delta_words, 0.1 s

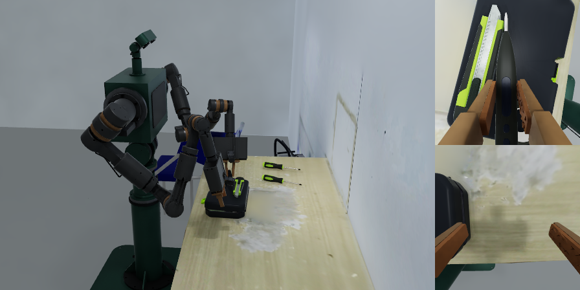R 18 712 1408, 25 97 -3, -11 0 -99, 71. L 51 731 1663, 0 91 -42, -99 -4 -10, 17. Camera 848, 0 34 94, 100 0 0

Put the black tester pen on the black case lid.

R away 3 tipaway 0 open 1 L left 30 down 12 near 32 tipnear 4 cw 12 tipright 2 close 17
